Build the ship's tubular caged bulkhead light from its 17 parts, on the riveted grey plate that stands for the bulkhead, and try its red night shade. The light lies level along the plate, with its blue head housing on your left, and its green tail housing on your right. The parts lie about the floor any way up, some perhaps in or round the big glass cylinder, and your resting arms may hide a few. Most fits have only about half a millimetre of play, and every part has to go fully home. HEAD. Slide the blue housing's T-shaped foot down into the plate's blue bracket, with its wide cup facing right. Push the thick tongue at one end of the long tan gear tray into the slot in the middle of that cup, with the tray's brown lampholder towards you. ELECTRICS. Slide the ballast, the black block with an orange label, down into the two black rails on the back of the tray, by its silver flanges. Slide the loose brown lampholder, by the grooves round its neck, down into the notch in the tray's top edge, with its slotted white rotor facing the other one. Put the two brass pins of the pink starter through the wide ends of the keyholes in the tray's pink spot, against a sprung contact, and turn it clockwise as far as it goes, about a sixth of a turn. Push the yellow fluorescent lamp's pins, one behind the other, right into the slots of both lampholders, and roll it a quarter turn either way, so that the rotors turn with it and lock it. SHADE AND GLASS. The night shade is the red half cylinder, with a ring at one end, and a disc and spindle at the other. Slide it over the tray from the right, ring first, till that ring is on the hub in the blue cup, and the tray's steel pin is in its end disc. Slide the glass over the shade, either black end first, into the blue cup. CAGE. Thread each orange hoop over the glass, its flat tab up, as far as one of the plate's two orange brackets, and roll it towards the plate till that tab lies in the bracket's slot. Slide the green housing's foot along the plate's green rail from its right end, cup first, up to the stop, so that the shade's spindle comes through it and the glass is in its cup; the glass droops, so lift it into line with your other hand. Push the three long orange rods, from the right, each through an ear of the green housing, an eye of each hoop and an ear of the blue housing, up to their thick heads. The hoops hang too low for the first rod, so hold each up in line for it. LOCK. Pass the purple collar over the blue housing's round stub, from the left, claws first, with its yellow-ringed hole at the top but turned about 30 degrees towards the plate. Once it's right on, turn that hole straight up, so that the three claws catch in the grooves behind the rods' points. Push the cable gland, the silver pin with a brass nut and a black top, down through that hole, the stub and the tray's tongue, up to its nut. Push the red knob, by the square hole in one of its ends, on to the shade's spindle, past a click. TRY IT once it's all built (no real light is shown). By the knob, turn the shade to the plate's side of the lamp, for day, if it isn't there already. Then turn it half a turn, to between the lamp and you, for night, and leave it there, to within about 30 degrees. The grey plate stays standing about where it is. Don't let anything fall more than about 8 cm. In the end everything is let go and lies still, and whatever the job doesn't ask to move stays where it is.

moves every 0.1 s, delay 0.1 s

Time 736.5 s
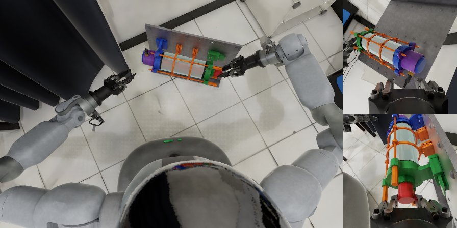C579 R555736343424564489522541589034e630670264 L460722340574517565437551559042e373656225

R499500500500500500516e503494501
R500500500500500500514e503494501
R506503499500501498505
R507503500
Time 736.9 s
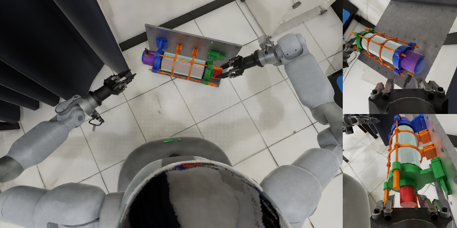C579 R553736343423563489521541589048e630669265 L460722340574517565437551559042e373656225

R503501500
R502501500
R510492501
R518483501499499500500
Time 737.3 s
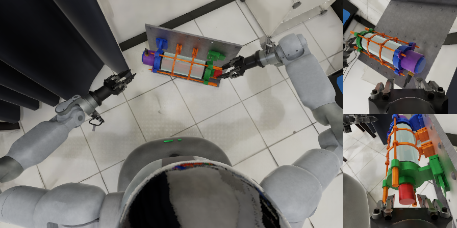C579 R555736343424564489522541589048e631668264 L460722340574517565437551559042e373656225

R525477504
R528479505
R529481503e512476498
R528480503501501499500e512474498
